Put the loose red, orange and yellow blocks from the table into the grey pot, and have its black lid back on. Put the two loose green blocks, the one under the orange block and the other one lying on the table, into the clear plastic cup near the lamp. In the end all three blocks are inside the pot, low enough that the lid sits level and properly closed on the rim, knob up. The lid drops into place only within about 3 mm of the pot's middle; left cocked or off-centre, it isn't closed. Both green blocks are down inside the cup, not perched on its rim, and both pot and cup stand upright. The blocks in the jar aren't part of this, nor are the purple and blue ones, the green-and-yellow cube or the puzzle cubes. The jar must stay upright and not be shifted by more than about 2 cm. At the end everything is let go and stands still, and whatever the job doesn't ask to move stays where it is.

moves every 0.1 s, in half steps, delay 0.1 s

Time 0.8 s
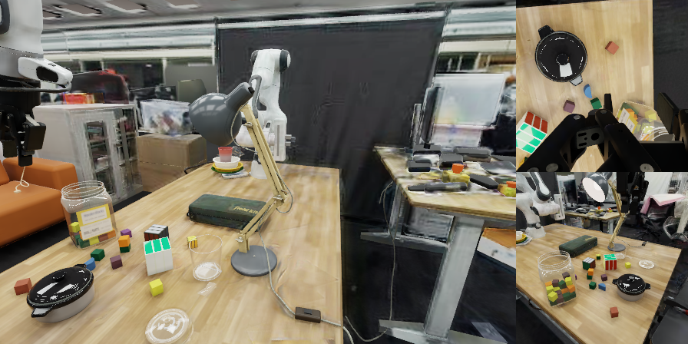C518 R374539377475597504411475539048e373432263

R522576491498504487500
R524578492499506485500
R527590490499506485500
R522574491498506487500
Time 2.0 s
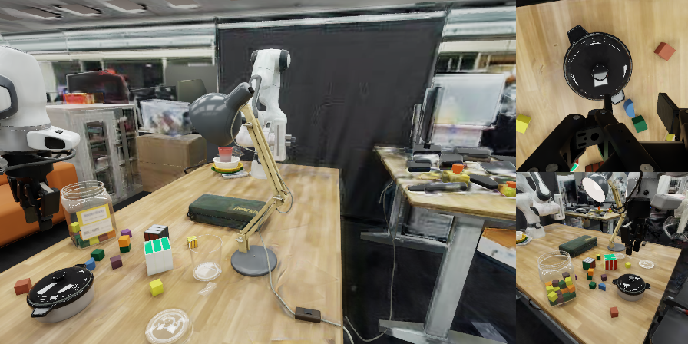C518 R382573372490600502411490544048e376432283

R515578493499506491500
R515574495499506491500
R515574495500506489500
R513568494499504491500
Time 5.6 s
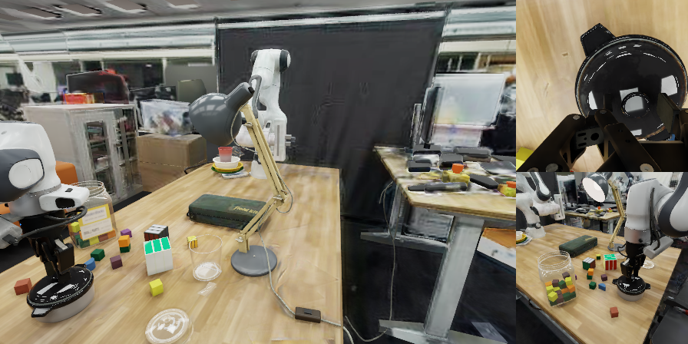C518 R387604370500600500412500547048e386443314

hold
hold
R500498500500502500460
R500498500500502500460
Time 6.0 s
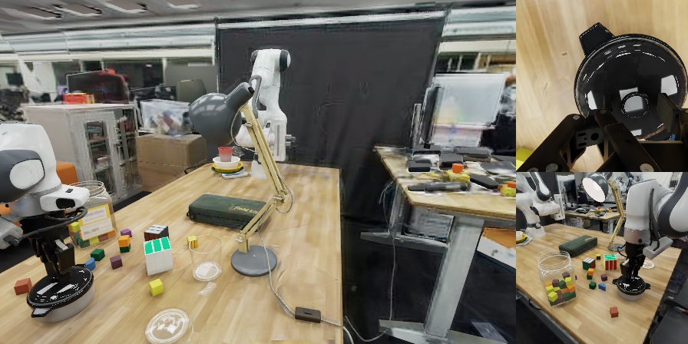C518 R386605370500600500412500547047e386443315

R500498500500500500460
R500498500500500500465
R500498500500500500472
R500498500500500500472
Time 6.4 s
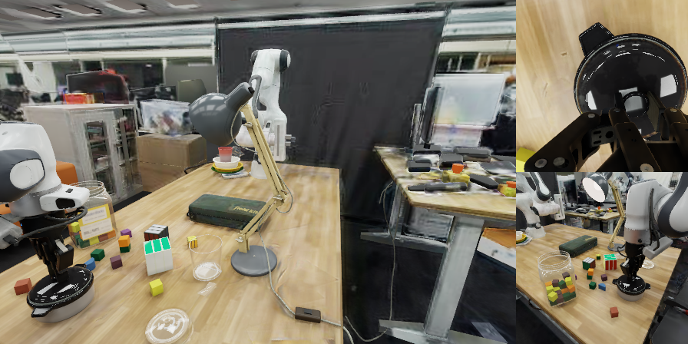C518 R386605370500600500412500548028e386443315

R500498500500500500472
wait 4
R499492496
R500486494
R500476494
R500464494
R499452496
R500442494
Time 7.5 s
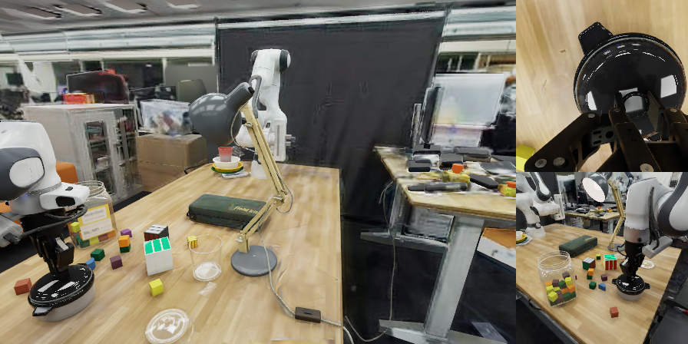C518 R386603371500600501412500548028e386442313

R502450488
R504464482
R504478478
R504488478
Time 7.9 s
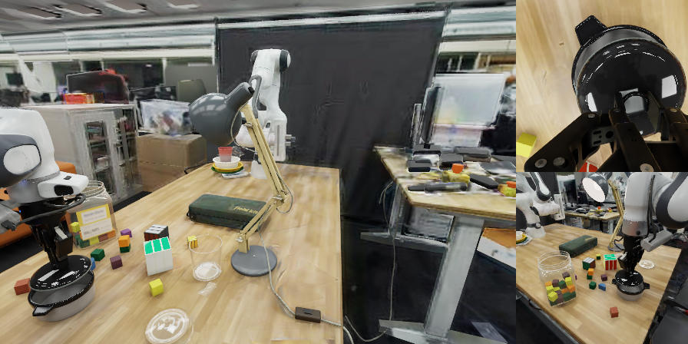C518 R386598373501600502413500549028e385440309

R504490478
R502490482
R503490486
R501492490
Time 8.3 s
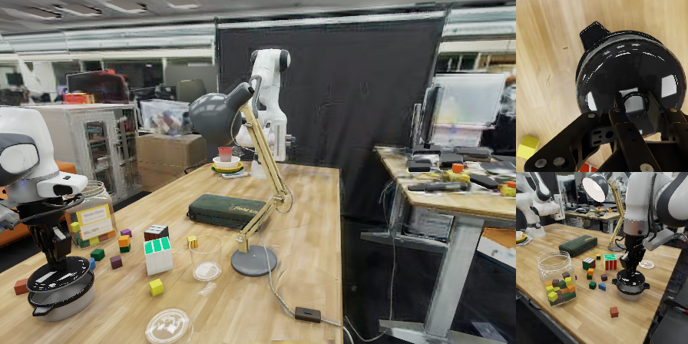C518 R386597371500600500412500548028e385439307

R500494494
hold
hold
hold
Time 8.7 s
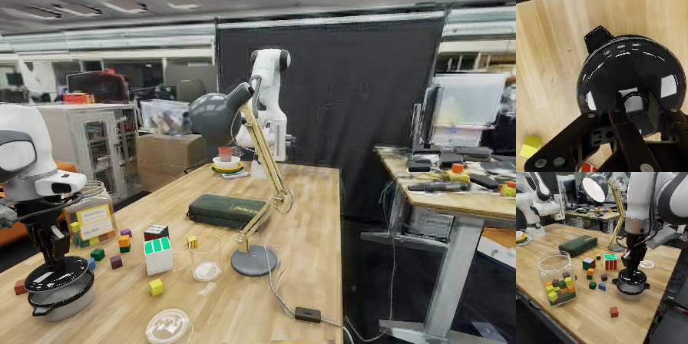C518 R386596370500600500412500548028e385438305

R501502503
R501502503
R501502503
R501502503
R499502504
R499502504
R499502504
R509502493
R519500481500504500490
R540496459500506500490
R555492439500508500490
R552488444502508501490
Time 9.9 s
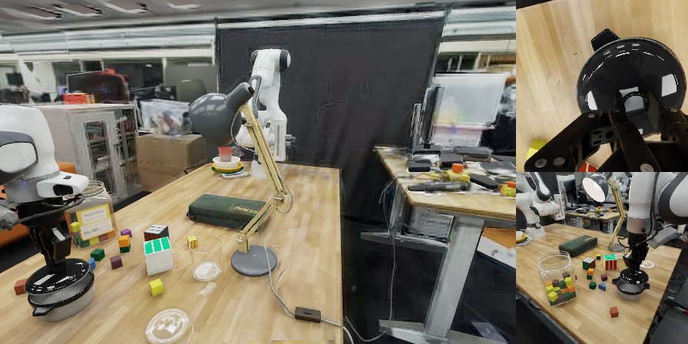C518 R389597367500600498413501549028e385438305

R562482445504508499490
R567480447505508498490
R574480448505508498490
R586482456505510498490
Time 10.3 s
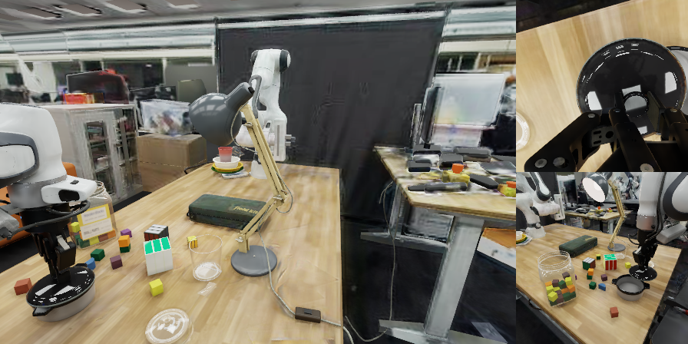C518 R398596359499600497415501553028e386436300

R592482467505510498490
R579486479505508498490
R570504487505508498490
R562524492503508497490
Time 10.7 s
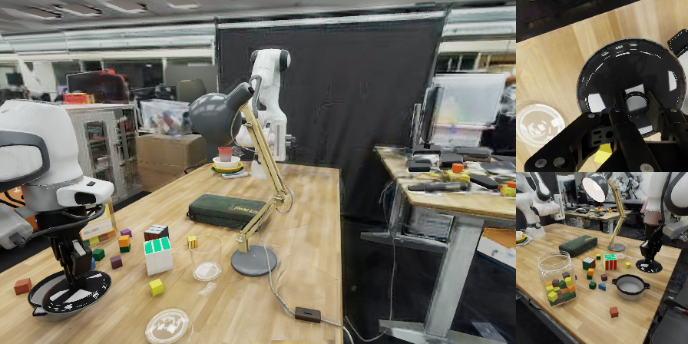C518 R412594354499600498418500558028e389435297

R551546499503508497490
R545568505503508497490
R535586508503506499490
R526592511503508499490
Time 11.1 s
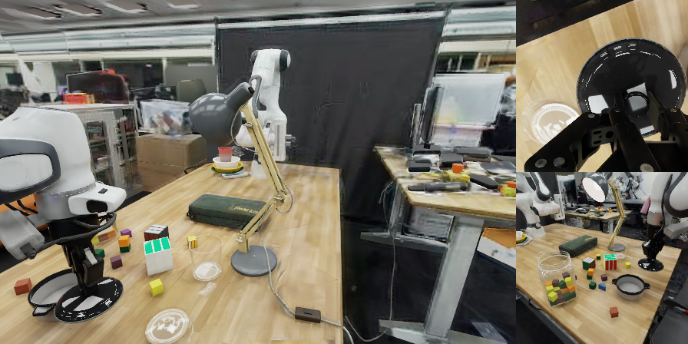C518 R417599352500600499421500561028e393438301

R519578513503506499490
R514572514503506499490
R512562515503506497490
R510554514503506497490
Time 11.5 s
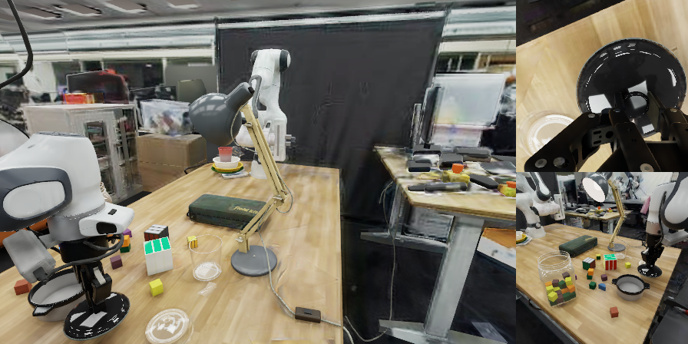C518 R419607352499600499422500563028e398442310

R509550512503506497490
R504540512503506497490
R504534512503504497490
R504532512503504497490
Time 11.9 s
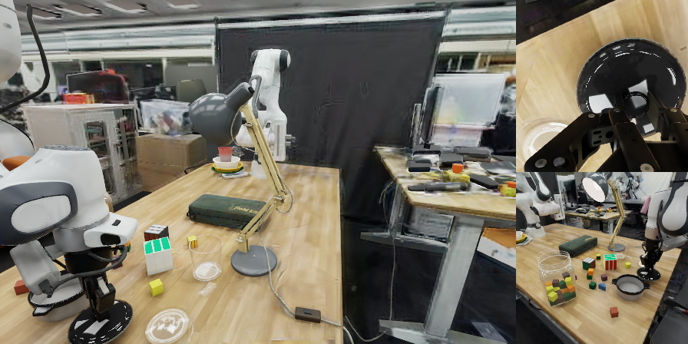C518 R419612352498600499423500564028e401446315

R505532510503504497490
R503532510503504497490
R504532508503504497490
R504528508504504495490
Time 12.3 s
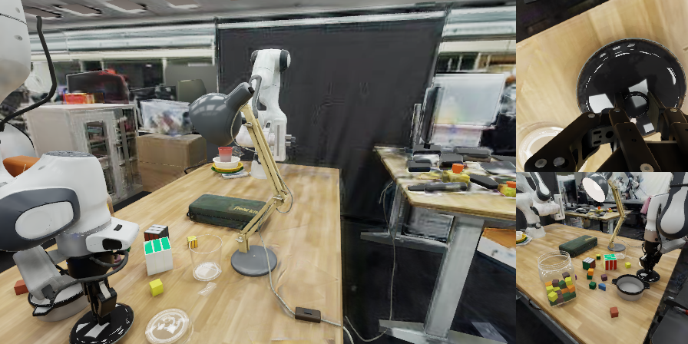C518 R420615352498600498423500564028e403448318

R504522508504502495490
R503518510
R501514509
R503512510
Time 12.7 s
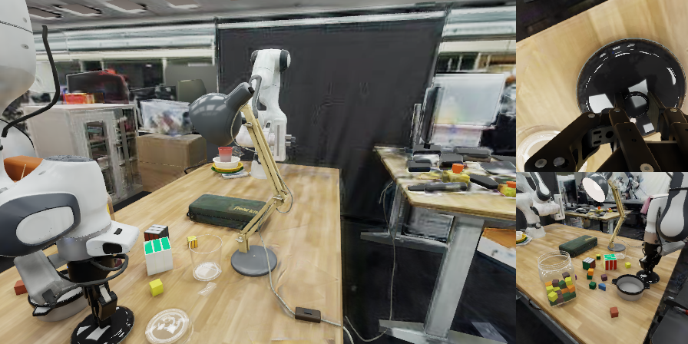C518 R420617352499600499423500564028e403450320

R504510508
R502510505
R501508503
R501506503
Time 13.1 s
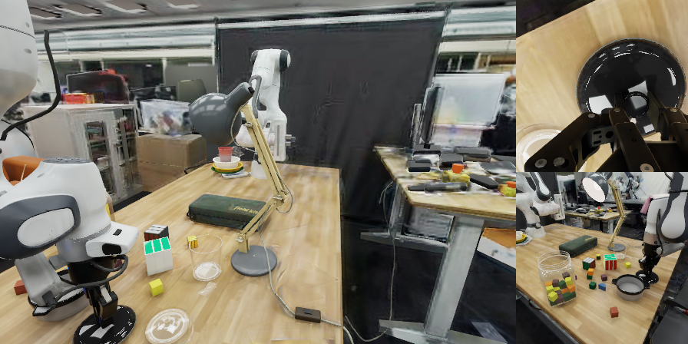C518 R420617353500600500424500565028e403451321

hold
hold
hold
hold
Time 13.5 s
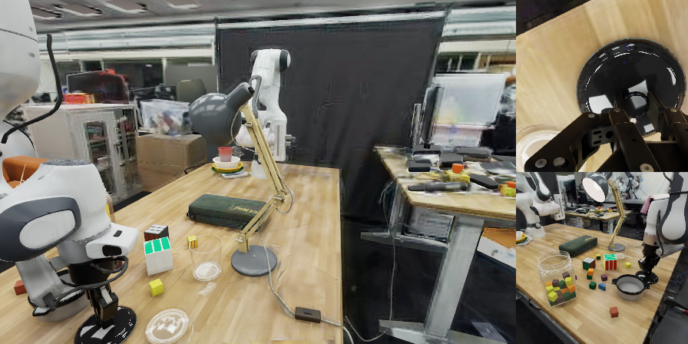C518 R420618353500600500424500565028e403451322

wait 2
R499498497499500502520
R499498497499500502520
R499498497499500502520
R499498497499500502513
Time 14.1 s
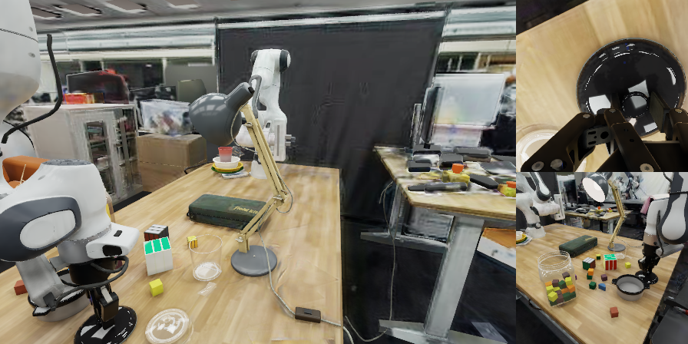C518 R420618354500600500424500565040e403451322

hold
hold
hold
hold
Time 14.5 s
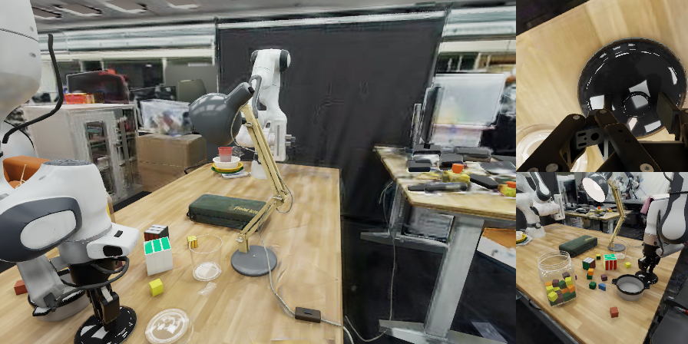C518 R420618353500600500424500565048e404451322

hold
hold
hold
hold
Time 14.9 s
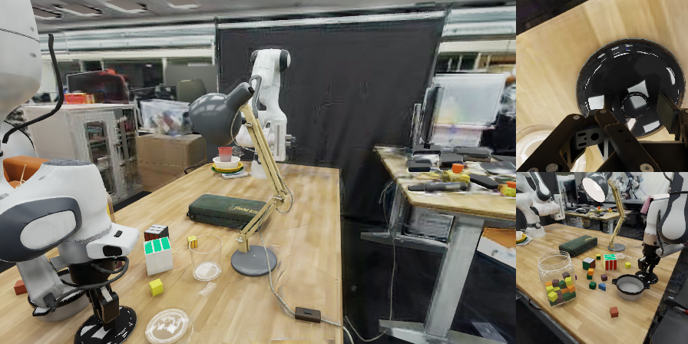C518 R420618354500600501424499565048e404451321

R501482498
R500466500
R514446522501504498500
R528430542501510498500
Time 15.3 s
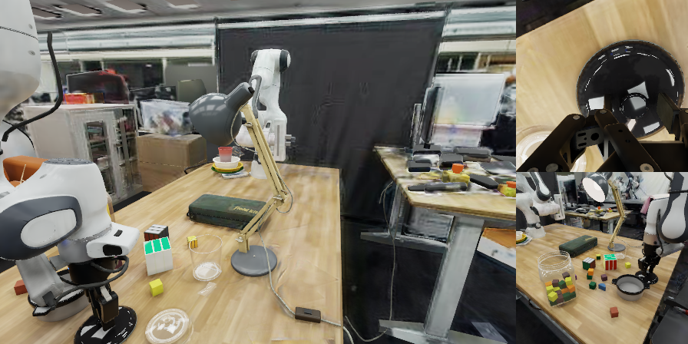C518 R420617353499600500424500565048e404450320

R541440563501514498500
R547458578501520498500
R549480585500522500500
R545498584499524502500
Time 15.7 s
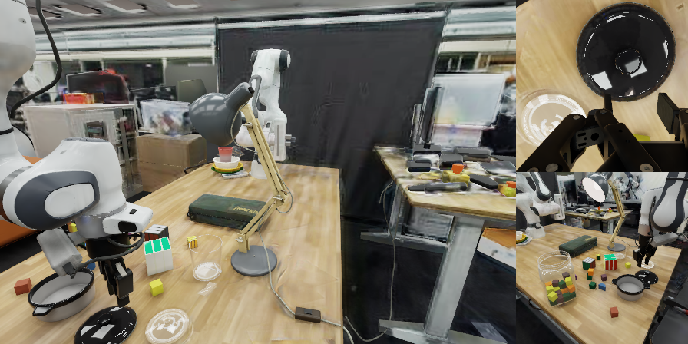C518 R426609362501600500427501568048e402447316

R538510579499522502500
R532520571499520502500
R526528560499518502500
R519528549499516502500
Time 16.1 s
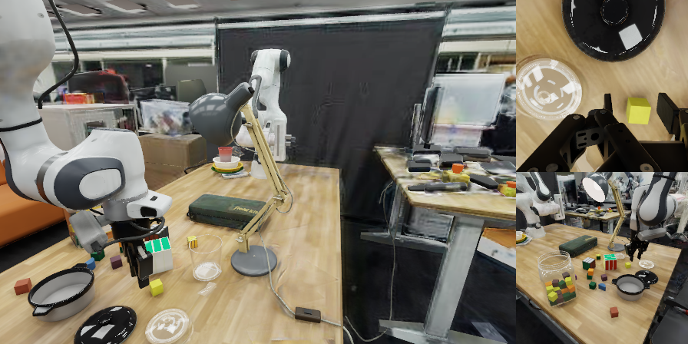C518 R433607372501600500433501574048e403448317

R512532538499514502500
R506534530499512502500
R505534523499512502500
R503534520499510502500
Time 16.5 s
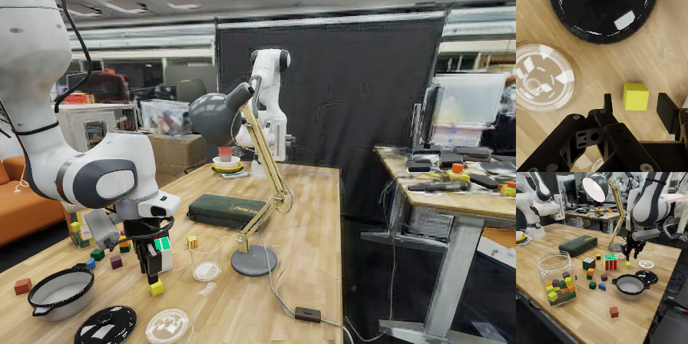C518 R436609377501600500436501576048e404451321

R502532520499510502500
R502532520499510502500
R502530520499510502500
R499526515500508500500
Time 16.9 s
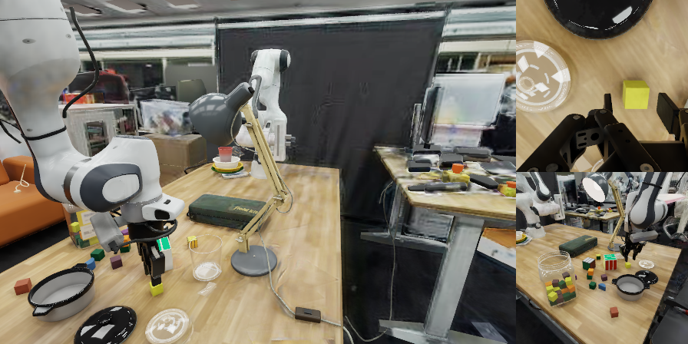C518 R437612378500600500437501578048e406453323

R498522512500508500500
R497518509500506500500
R495514509502506501500
R495514509
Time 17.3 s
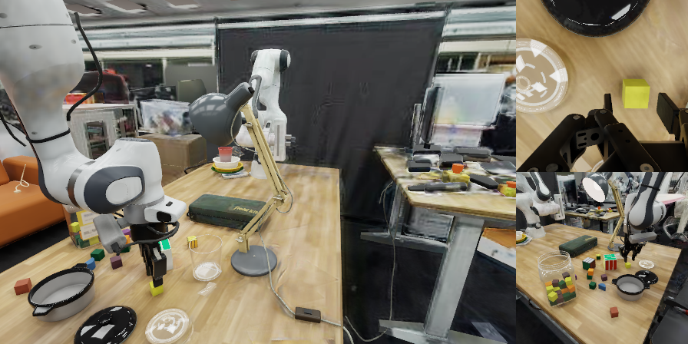C518 R437613379500600499438501578048e406455324

R495514507
R495512507
R497510508
R500506506
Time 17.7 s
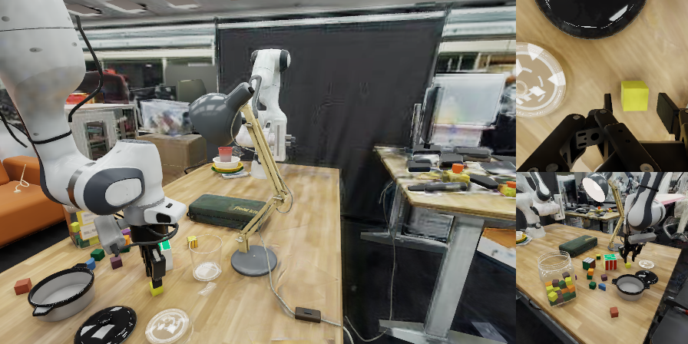C518 R436615379499600499439500580048e406455325

R502502505
R504500501
R504498499
R503498497
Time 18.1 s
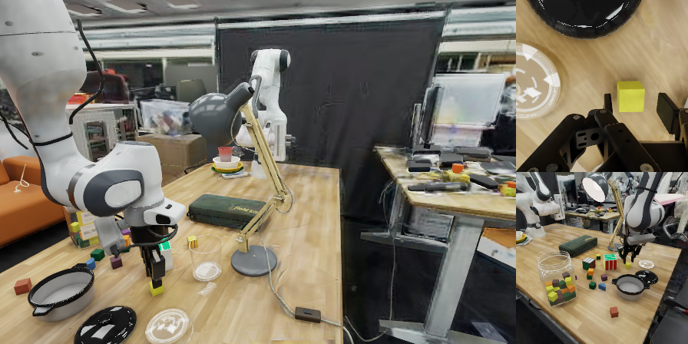C518 R436615380500600500440500580048e406456326

R503498497
R501498496
R501498496
hold
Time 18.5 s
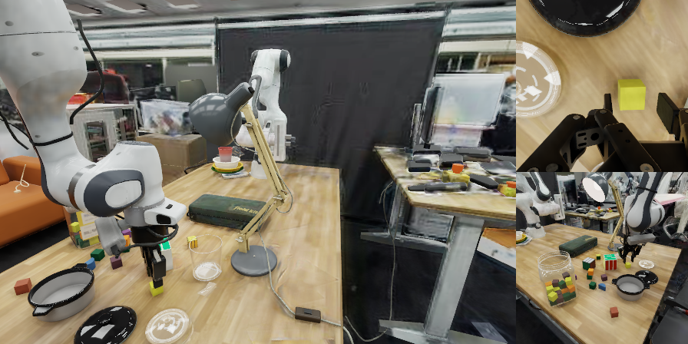C518 R436615380500600500440500580048e406456326

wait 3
R498510499498496499500
R499522502
R499530502
R501536503
R505530504
R506522506
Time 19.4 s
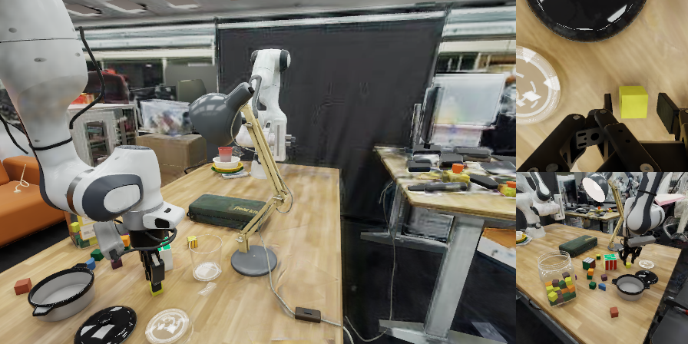C518 R436618380500600500439500579048e406458327

R507512509
R507506509
R506504508
R503504503
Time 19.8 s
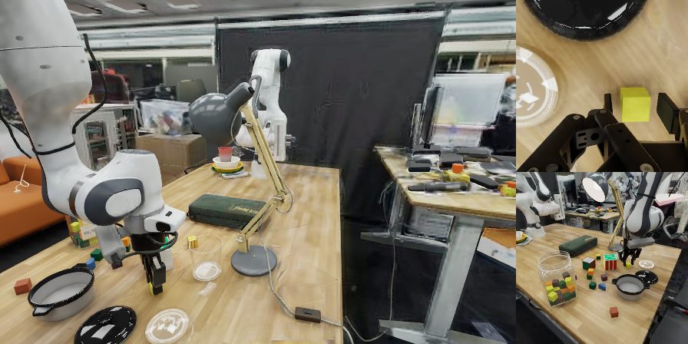C518 R436620380500600500439500579048e407459329

R502502501500496500460
R501502498500496500460
R501500498500498500460
R501500498500498500465
